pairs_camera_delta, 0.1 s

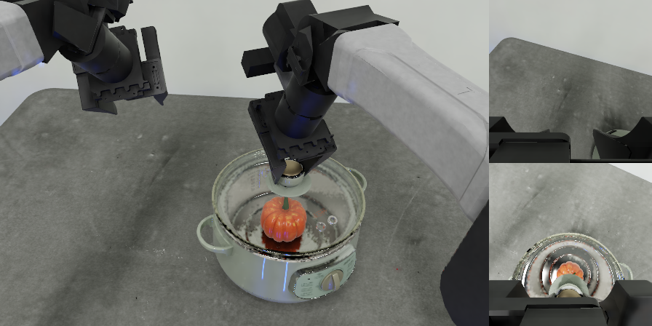R 67 17 588, -16 39 91, 93 -24 27, 42. L -172 -93 629, 1 2 100, 98 -19 -1, 74. Camera 601, 0 -74 -67

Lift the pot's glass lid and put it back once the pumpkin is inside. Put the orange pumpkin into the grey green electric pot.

R: position x=+3 y=+7 z=+6 rotation rx=+0.2 ry=+0.1 rz=-0.1 grip=-42 | L: position x=+2 y=-5 z=+1 rotation rx=+0.4 ry=+0.6 rz=-0.6 grip=+1
